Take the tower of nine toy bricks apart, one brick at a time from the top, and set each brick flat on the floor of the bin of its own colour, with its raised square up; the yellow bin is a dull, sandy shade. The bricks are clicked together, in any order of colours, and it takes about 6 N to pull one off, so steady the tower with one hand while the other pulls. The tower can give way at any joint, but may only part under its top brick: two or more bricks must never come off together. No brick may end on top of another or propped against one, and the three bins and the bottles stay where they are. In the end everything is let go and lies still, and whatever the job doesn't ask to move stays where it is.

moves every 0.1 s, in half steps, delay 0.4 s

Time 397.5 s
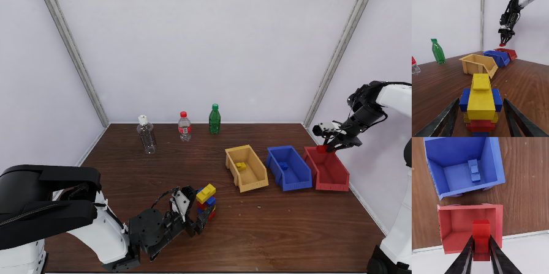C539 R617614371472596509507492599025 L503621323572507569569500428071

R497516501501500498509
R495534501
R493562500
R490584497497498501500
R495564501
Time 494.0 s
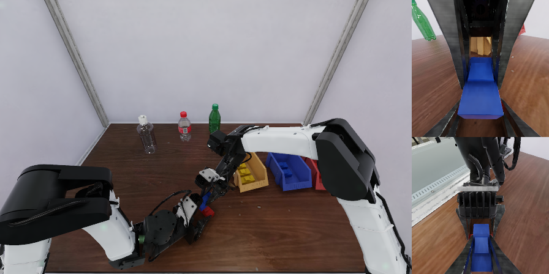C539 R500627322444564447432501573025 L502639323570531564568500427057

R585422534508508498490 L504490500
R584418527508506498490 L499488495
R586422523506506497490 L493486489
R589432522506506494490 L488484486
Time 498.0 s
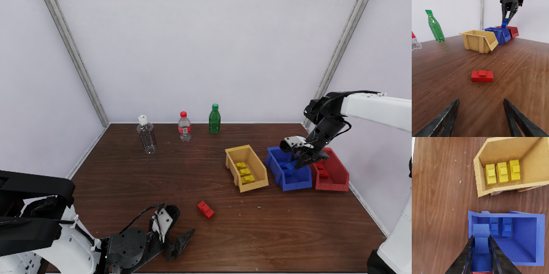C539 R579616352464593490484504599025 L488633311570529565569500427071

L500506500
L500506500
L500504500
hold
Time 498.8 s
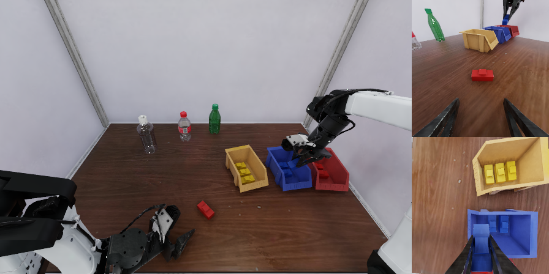C539 R580614352464593494484501599025 L488634311569530565569500427071

hold
R502516501500500500509
R502534501
R501556498
R501574494
R501578498
R499576506
R499558509
R499554506
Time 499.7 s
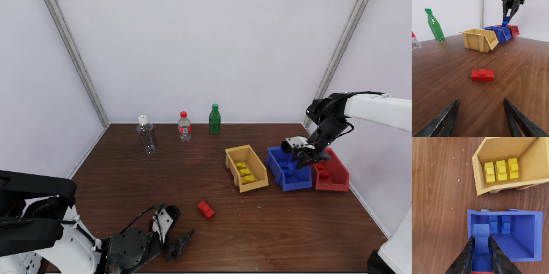C539 R580617351464593493485501599026 L488634311569530565569500427071

R499554502
R499558497
R499562495494502499500
R499558495494502499500
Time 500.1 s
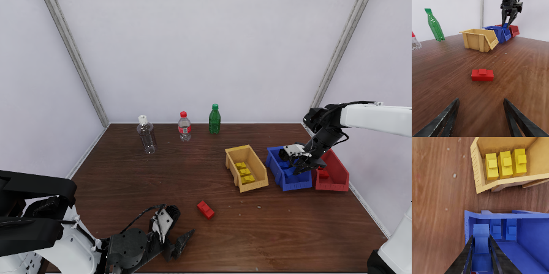C539 R580624352464593495485499599026 L488634311569530565569500427071

R499548495
R500544496
R501544494494498499500
R502548489493498500500
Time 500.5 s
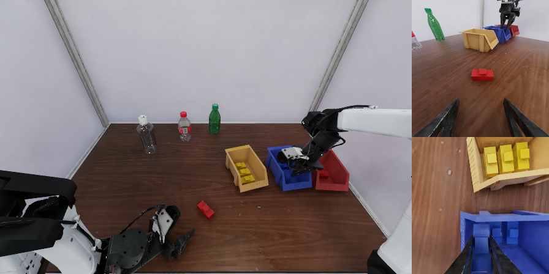C539 R580628352464593496485498599026 L488634311569530565569500427071

R503550488491498499500
R503546488491498499500
R502538489493498500500
R502534489494498499500
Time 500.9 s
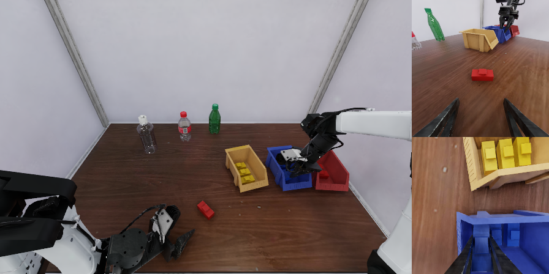C539 R580631353464593497486497599026 L488634311569530565569500427071

R501530487494498499500
R501530487493498500500
R499530486493498500500
R500526488493498500500
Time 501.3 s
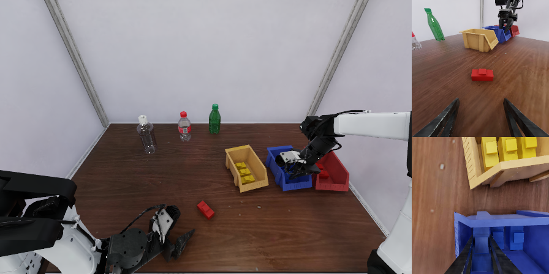C539 R581633353464593497486498599026 L488634311569530565568500427071

R500516493
R498506499
hold
hold
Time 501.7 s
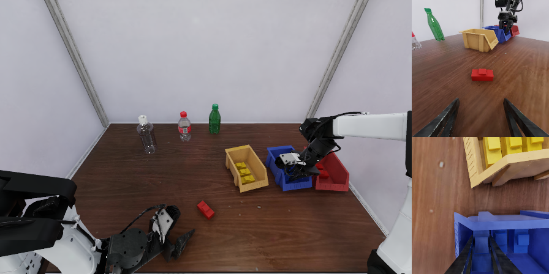C539 R581636352465593495486500599026 L488634311569530565568500427071

R498500499500498500514
hold
R498490503504498500500
R498480508506500501494
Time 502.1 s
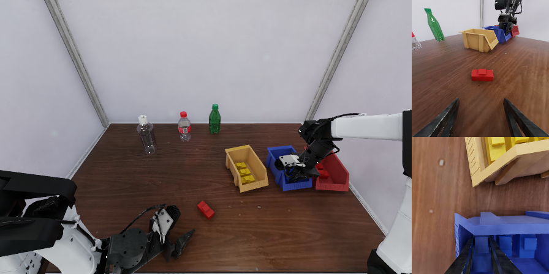C539 R581637352465593494486501599026 L488634311570530565568500427071

R498456511513500501495
R496430514522500502494
R497396510522500502500
R496364502520500502500
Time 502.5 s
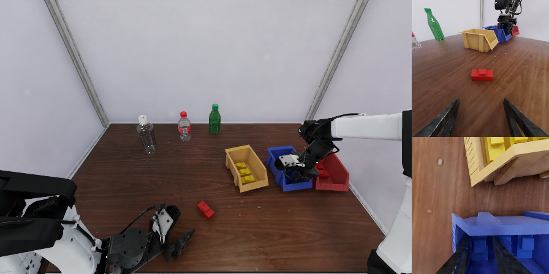C539 R581637352465593495486500599038 L488634311570530565568500427071

R487368495513504501500
R475382487506508501500
R459414471500516500500
R442432464496524500500
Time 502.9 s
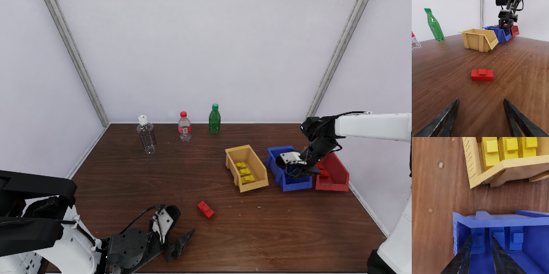C539 R581632353464593500486495599032 L488634311570530565568500427071

R425448462497532498500
R419458464499540497500
R419470464499546497500
R421476469499548497500
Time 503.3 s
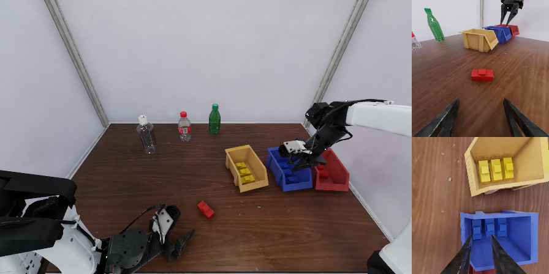C539 R578619352464593503488492599032 L488634311570530565568500427071

R421478477501552498500
R419476480503552499500
R419478480503552499500
R418474482504554500500
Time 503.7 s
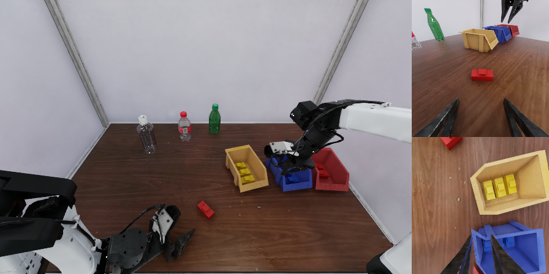C539 R564616345466594503499496600032 L488634311570530565568500427071

R418472482506554501500
R416472485505554503500
R414470489505554503500
R409472493507554504500
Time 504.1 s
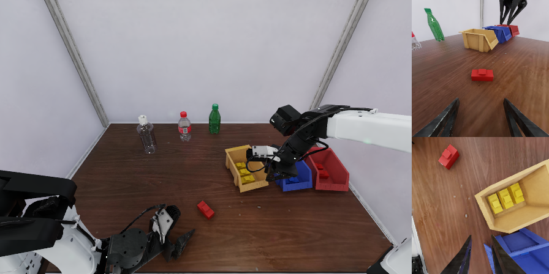C539 R551616339470595505516500599032 L488634311570530565568500427071

R405476495507554504500
R405482492505552503500
R408490494506550506500
R411496494506548506500
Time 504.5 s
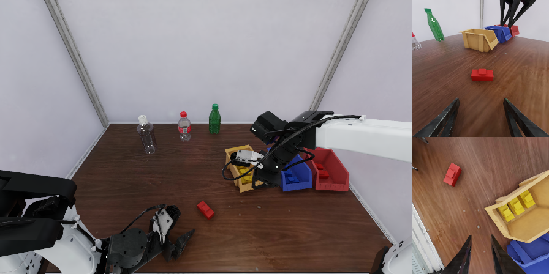C539 R539616332474596508534501594032 L488634311570530565568500427071

R418512493506544506500
R417520495508542507500
R419522499509536508500
R434508505511530509500
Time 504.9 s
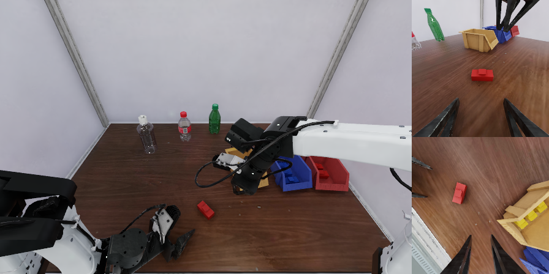C539 R525618328478597511550501587032 L488634311570530565568500427071

R443494510512526512500
R448488513512522512500
R446488512512520512500
R446492510510518511500
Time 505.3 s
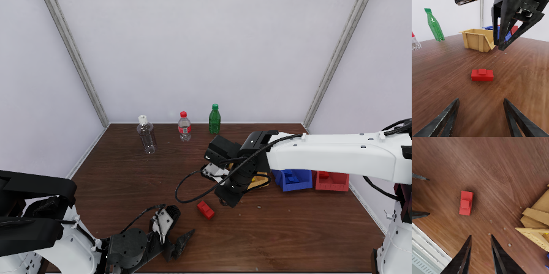C539 R516626323483598512562501579032 L488634311570530565568500427071

R454492508510514511500
R457486510510514511500
R461482512512512512500
R461482512513512510500
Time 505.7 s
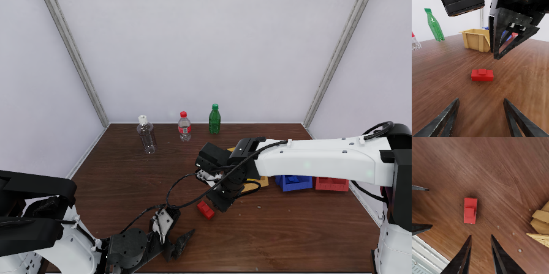C539 R512629322484598513567501574032 L488634311570530565568500427071

R459484511511510509500
R459486511511510509500
R461484512510510511500
R468480511511508509500
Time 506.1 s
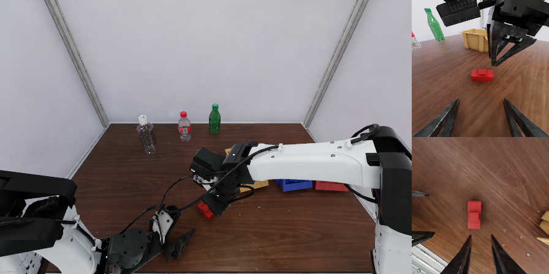C539 R509632321485598513570501571032 L488634311570530565568500427071

R471474513511508509500
R473472514511506509500
R473472514511506509500
R476474514511506509500
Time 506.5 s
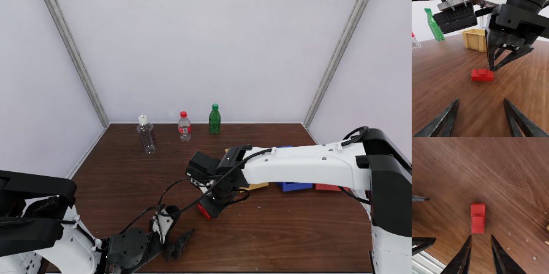C539 R507634321485598514572501570032 L488634311570530565568500427071

R479478511509504508500
R486486508506504506500
R494492506
R495492504
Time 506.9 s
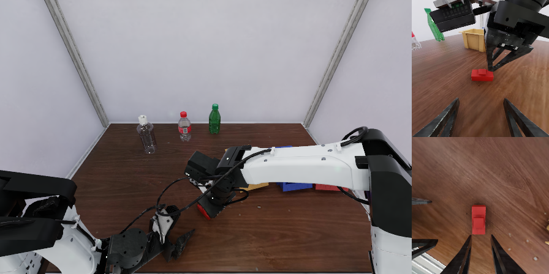C539 R506633321484598515573501569032 L488634311570530565568500427071

R499496502
hold
hold
hold
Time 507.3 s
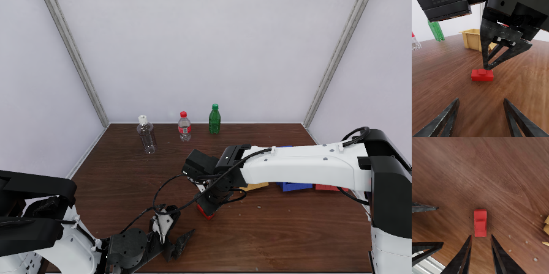C539 R504631322482597519574501567032 L488634311570530565568500427071

R496510502500498500517
R492524505500500500517
R490534508500500500511
R490544508
R494544506
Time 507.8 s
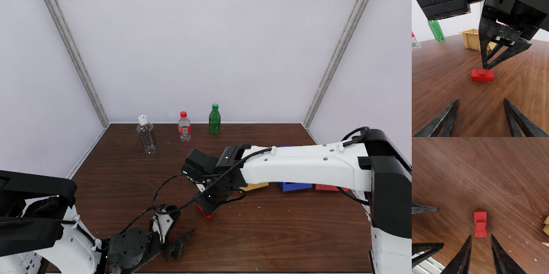C539 R503631322482596519574501567034 L488634311570530565568500427071

R500540504
R502534504
R505532503
R508538502
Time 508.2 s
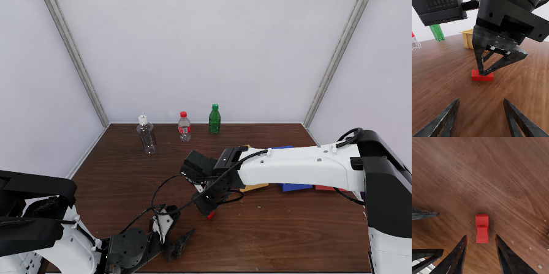C539 R501633323480596520574501567048 L488634311570530565568500427071

R512544500499500495500
R513546498497500494500
R515542497497500494500
R517536499497500494500
